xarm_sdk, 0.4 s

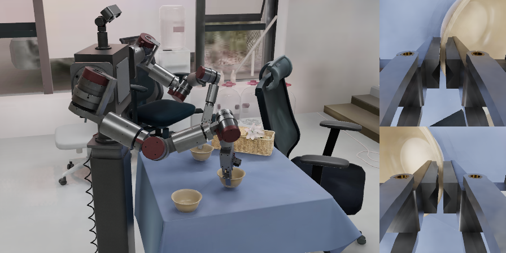R 513 -238 65, 6 40 -91, -14 -90 -40, 4. L 366 120 62, -18 -43 -89, 16 -90 40, 4. Camera 517 -1773 857, -10 93 -34, 99 11 0
right.set_servo_cartesian([512.5, -238.4, 64.9, -156.2, 0.0, -9.1])
right.set_gripper_position(40)
left.set_servo_cartesian([365.6, 120.1, 62.3, 155.6, 13.6, 4.2])
left.set_gripper_position(44)

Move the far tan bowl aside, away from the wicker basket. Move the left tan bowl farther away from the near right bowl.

right.set_servo_cartesian([423.9, -211.4, 75.3, -156.2, -0.1, -3.2])
right.set_gripper_position(0)
left.set_servo_cartesian([328.0, 200.6, 73.3, 155.2, 13.4, 8.7])
left.set_gripper_position(0)
